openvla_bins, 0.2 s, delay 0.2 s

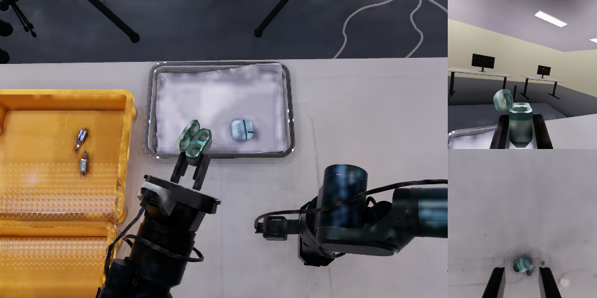R 177 185 814, 0 39 92, 8 -92 39, 35. L -46 17 623, 33 -94 10, 91 29 -29, 22. Camera 860, 0 -39 -92

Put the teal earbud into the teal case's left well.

128 128 128 128 128 128 192 128 131 132 120 134 124 0
